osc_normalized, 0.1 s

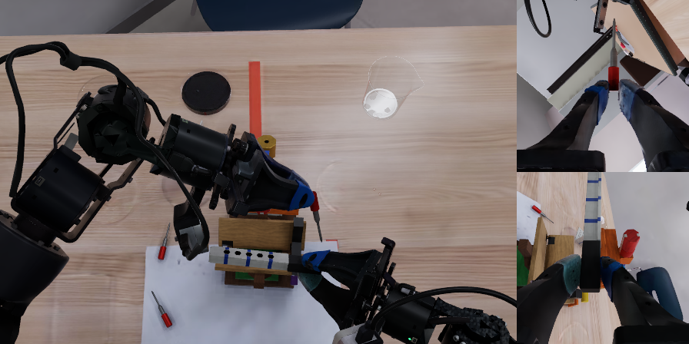R 228 -56 186, 49 84 -22, 59 -14 80, 15. L 280 -51 302, -25 -90 -37, 69 10 -72, 8. Camera 125 2 814, 33 -1 -94, -3 -100 0

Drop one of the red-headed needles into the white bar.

[0.000, 0.000, 0.000, 0.000, 0.000, 0.000, 1.00, 0.007, 0.028, -0.043, 0.096, -0.053, -0.025, 1.00]
